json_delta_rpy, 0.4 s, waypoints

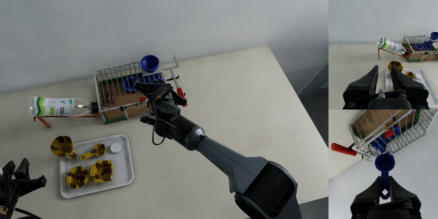R 490 -111 233, 84 -6 -55, 33 85 41, 18. L 303 298 259, 89 -1 -46, -2 -100 -2, 30. Camera 68 -40 864, 46 -10 -88, -21 -98 0

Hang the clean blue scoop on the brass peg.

{"right": {"position": {"x": -59.7, "y": 60.7, "z": -43.0}, "rotation": {"roll": -10.0, "pitch": 8.5, "yaw": 11.3}, "grip": 0.02}}
